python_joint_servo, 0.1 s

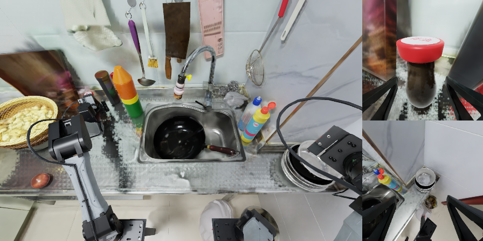R joints -46 52 90 -78 4 4, 128 -382 383, 48 -61 -64, -79 -62 0, 97. L joints 24 145 88 47 0 -1, 600 494 59, 90 39 -20, 40 -91 1, 93. Camera 2 -18 695, 60 1 -80, 0 -100 -2
right.servo_j([-0.809, 0.899, 1.565, -1.355, 0.067, 0.062])
right.gripper.move(0.097)
left.servo_j([0.414, 2.538, 1.527, 0.813, 0.000, -0.017])
left.gripper.move(0.093)

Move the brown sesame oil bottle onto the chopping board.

right.gripper.move(0.098)
left.servo_j([0.416, 2.585, 1.629, 0.776, -0.012, 0.008])
left.gripper.move(0.094)
